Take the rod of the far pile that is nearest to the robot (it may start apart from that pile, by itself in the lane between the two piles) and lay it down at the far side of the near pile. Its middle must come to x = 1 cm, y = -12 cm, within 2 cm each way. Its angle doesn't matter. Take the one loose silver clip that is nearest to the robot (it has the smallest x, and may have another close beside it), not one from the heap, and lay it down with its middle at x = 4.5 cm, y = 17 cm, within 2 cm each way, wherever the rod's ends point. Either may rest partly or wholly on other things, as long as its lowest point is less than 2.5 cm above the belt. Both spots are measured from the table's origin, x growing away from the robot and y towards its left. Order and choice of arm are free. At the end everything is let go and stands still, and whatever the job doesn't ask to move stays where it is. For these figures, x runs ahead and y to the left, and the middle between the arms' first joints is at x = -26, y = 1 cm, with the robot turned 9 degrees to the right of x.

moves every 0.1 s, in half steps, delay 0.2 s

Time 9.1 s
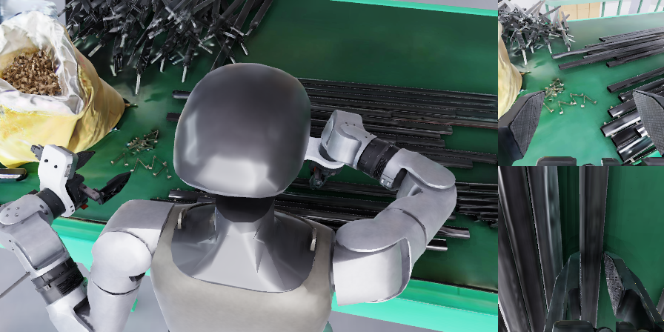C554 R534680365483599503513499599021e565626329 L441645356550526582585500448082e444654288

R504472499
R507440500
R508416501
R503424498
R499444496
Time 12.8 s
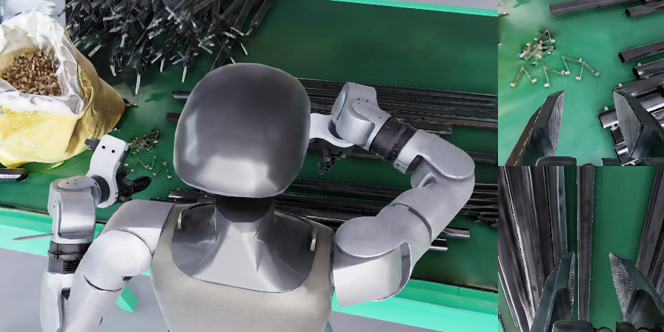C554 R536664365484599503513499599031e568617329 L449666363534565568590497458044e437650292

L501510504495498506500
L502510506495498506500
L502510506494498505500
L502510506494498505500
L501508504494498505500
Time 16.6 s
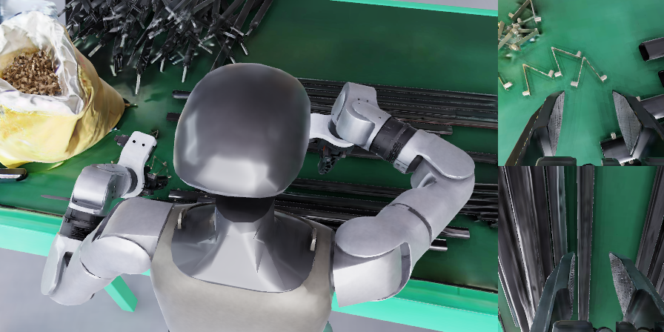C554 R536664365484599503513499599031e568617329 L453678370525578558592499462044e434649304

L504512505e493494500
L510512503
L508512504
L506510505
L505508506
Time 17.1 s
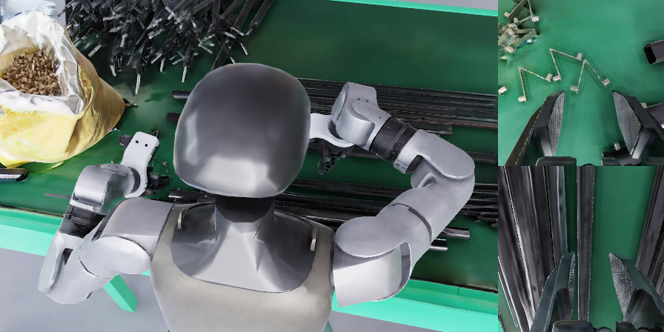C554 R536664365484599503513499599031e568617329 L453680371524578558592499462044e433648305

L502506503
L501504502
hold
L500504497
L500504497
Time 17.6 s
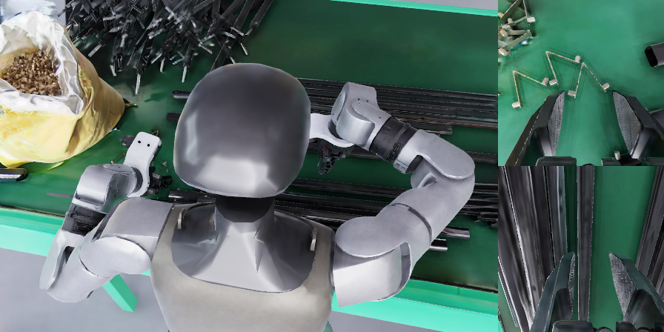C554 R536664365484599503513499599031e568617329 L454681372525577558592499461044e433649305

L500504497
L500504497
L500502497
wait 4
L499502498500502500460
L499502498500502500460
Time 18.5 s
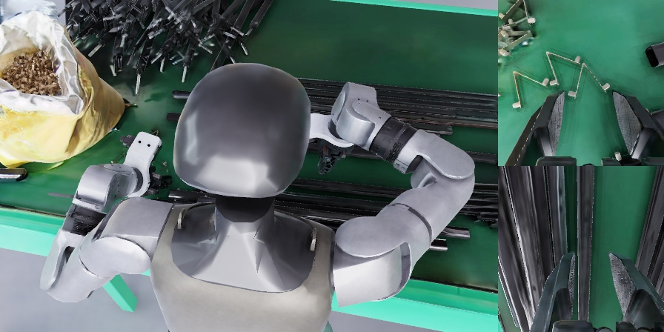C554 R536664365484599503513499599031e568617329 L454681372525577558592499462044e433649305

L503502498499502498471
L502500499497502500471
L502492499497502500471
L502484499
L503474500
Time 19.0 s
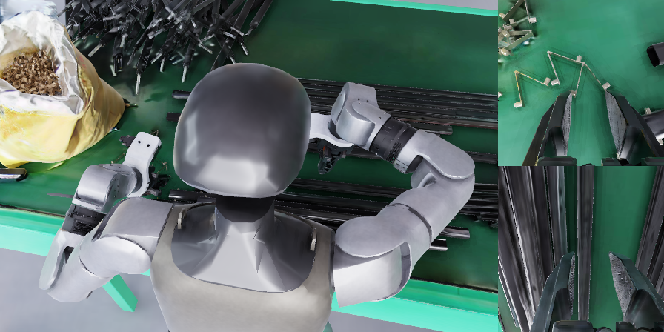C554 R536664365484599503513499599031e568617329 L454681372525578558592500461030e433648306

L504464505
L503460510508500501490
L505466511507498503490e492490516
L508470511506498501490e493490517
L510476510
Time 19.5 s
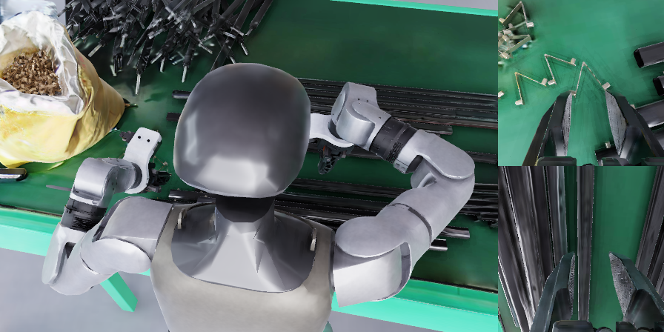C554 R536664365484599503513499599031e568617329 L455677371524579556592499461030e433648308

L503486508
L499490508
L497490510506500501490
L497490510506500501490
L497490510506500501490
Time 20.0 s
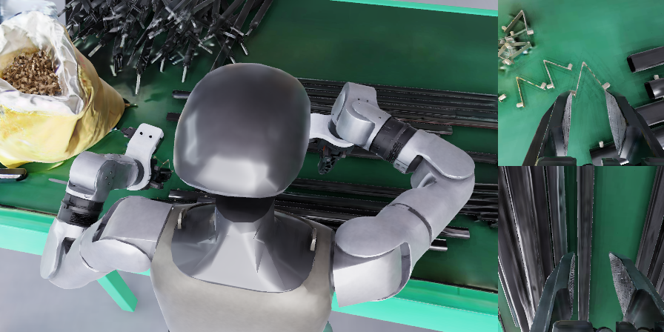C554 R536664365484599503513499599031e568617329 L456675371525579556592498461030e432647310

L499492508
L499494506
L501496504
hold
hold
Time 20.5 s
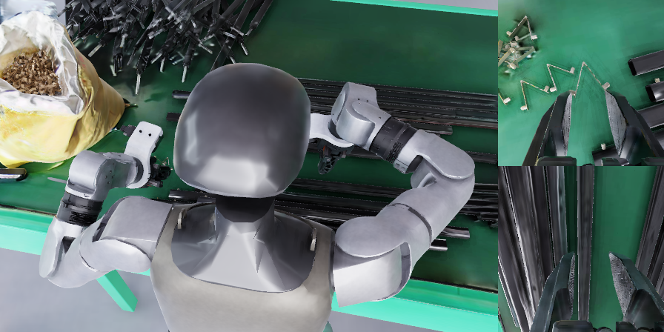C554 R536664365484599503513499599031e568617329 L456674373525578557592499461030e431646310

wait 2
L510500503500512500490
L518502504500526500490
L528516504500542500490
L531528505500552500490
L525530504502546499490
L516528501502538499490
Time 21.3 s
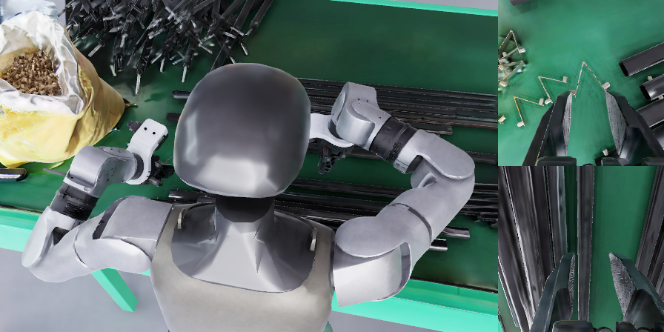C554 R536664365484599503513499599031e568617329 L460675374537578551581499442030e428641311

L506526498499522498490
L500522500500512500490
L498516501
L500510503
L498506501
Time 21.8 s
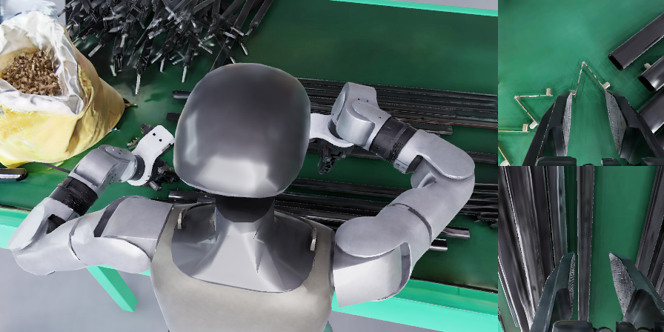C554 R536664365484599503513499599031e568617329 L462680374546577544570499429030e426637312

hold
hold
hold
hold
L500502500500500500514
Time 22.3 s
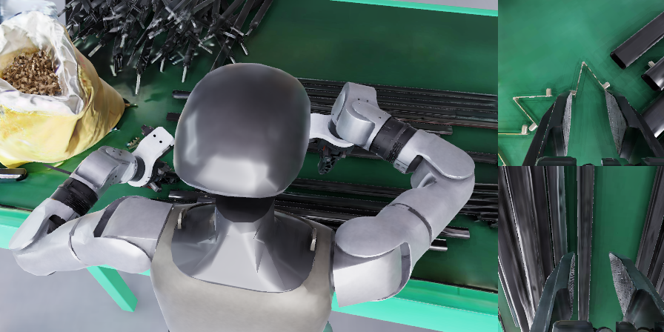C554 R536664365484599503513499599031e568617329 L462681374546577544570499428030e426637312

L500500500500500500511
L495486496500500500509
L491472491
L487444485
L484422482
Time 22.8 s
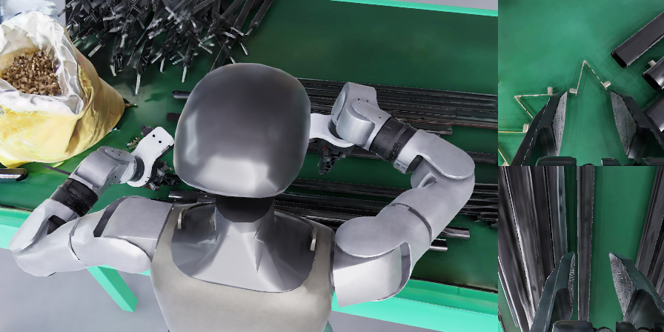C554 R536664365484599503513499599031e568617329 L461680373545578544570499429040e425636311

L487428485
L493442490
L496466495
L499484498
L500494500
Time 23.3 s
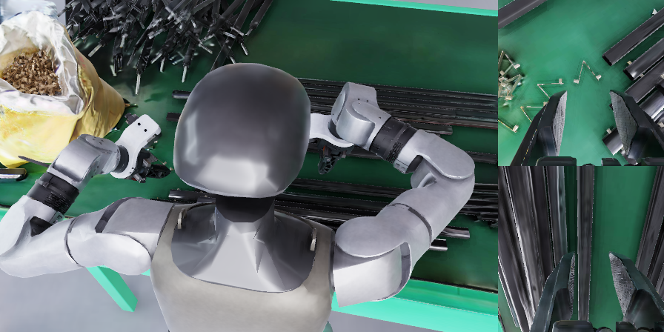C554 R536664365484599503513499599031e568617329 L458668370546577544570499429040e423631309

hold
hold
hold
hold
hold
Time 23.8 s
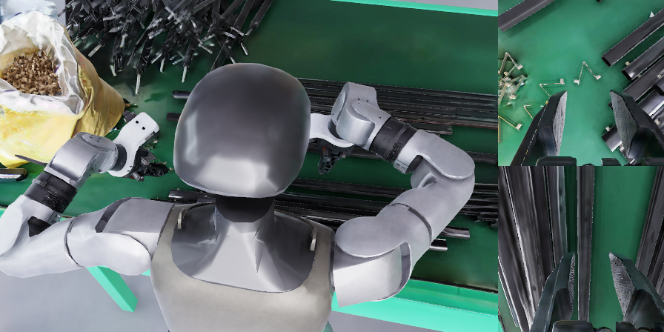C554 R536664365484599503513499599031e568617329 L458667370546577544570499428040e422631308

hold
hold
hold
hold
hold
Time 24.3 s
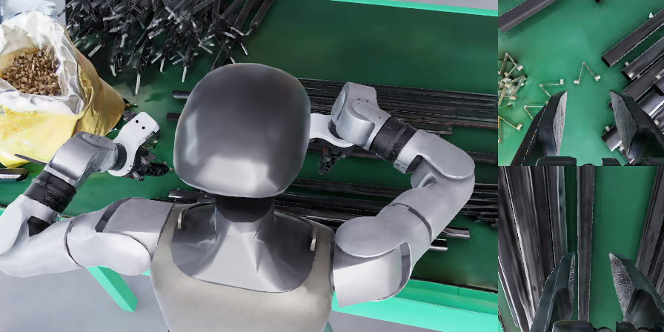C554 R536664365484599503513499599031e568617329 L458667370546577544570499428040e422630308

hold
hold
hold
hold
hold
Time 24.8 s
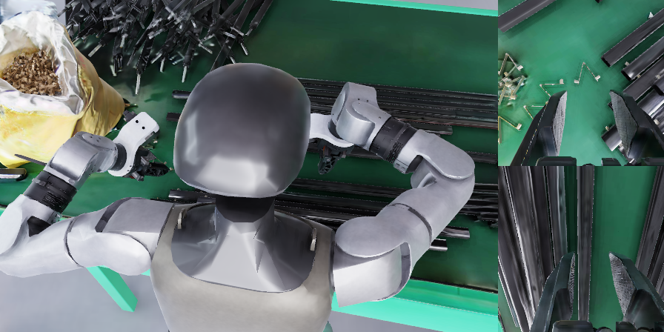C554 R536664365484599503513499599031e568617329 L458667370546577544570499428040e422630308

hold
hold
hold
hold
hold
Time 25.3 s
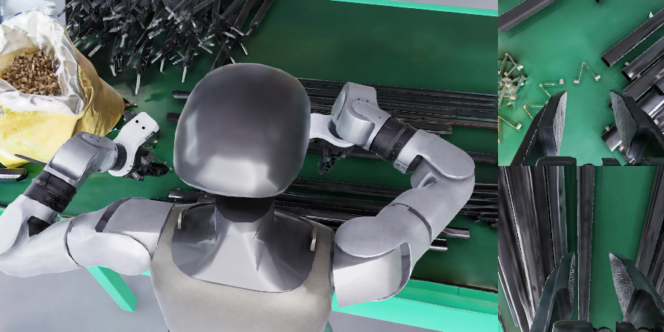C554 R536664365484599503513499599031e568617329 L458667370546577544570499428040e422630308

done
